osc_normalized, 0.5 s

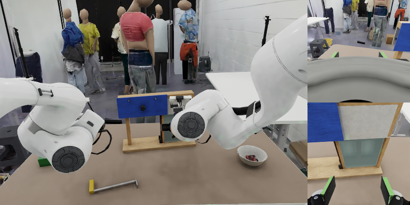R 484 -118 165, 87 0 -49, -1 -100 -1, 88. L 435 251 232, 96 22 -20, 22 -97 -1, 88. Camera -268 -27 581, 93 1 -37, -1 -100 -4

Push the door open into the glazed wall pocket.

[-0.039, -0.054, 0.030, -0.002, 0.045, -0.005, -1.00, 0.000, 0.000, 0.000, 0.000, 0.000, 0.000, -1.00]
